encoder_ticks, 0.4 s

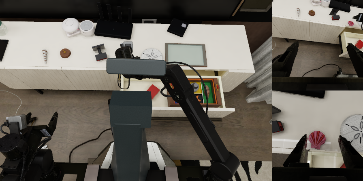R joints 47 137 -112 -4 -45 15, 499 32 215, 76 4 -64, 5 -100 0, 68. L joints -2 1 -2 -3 1 -9, 153 331 376, 91 -1 -41, 6 -99 14, 101. Camera -5 -12 1069, 36 0 -93, 3 -100 1
2584,3607,772,2008,1541,2218,68,2026,2055,2025,2009,2064,1949,101

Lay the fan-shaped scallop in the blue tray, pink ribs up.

2592,3635,708,2041,1535,2215,68,2026,2055,2025,2009,2064,1949,101
